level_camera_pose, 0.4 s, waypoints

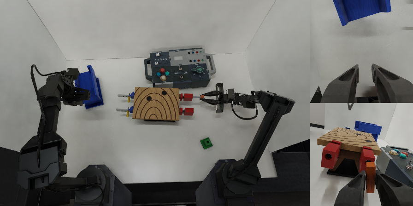R 237 905 416, -100 0 6, 6 -22 97, 12. L -344 801 336, 0 100 0, 100 0 -4, 18. Camera 1017, -1 92 39, 100 1 0
R559726354400500506506478597012 L414700334500600500600500496018

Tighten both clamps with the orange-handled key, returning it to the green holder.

R559727355400501505505543590000
